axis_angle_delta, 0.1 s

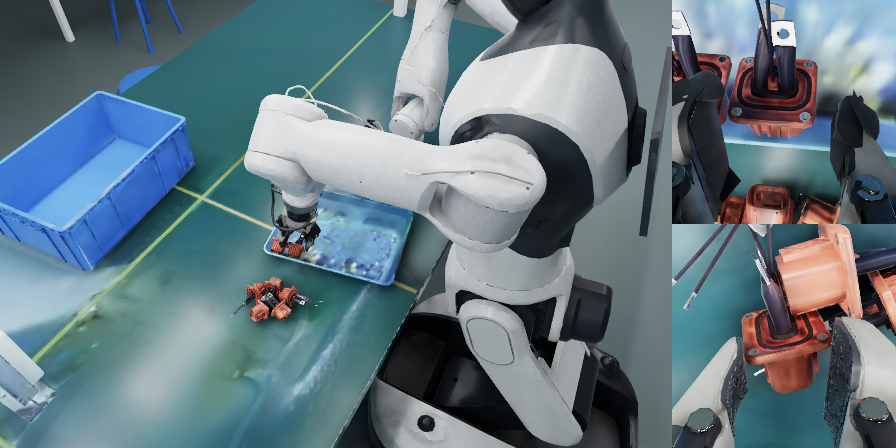R 313 -219 38, 27 -20 -94, -19 -97 15, 36. L 405 123 43, 11 1 -99, -98 -19 -11, 45. Camera -48 752 980, 32 -58 -75, -88 -48 0

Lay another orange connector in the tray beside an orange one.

right position: 0.0 0.0 0.5; rotation: -0.79 -0.62 -0.01 0.2; gripper: 2.5
left position: 0.0 0.1 0.3; gripper: 4.4
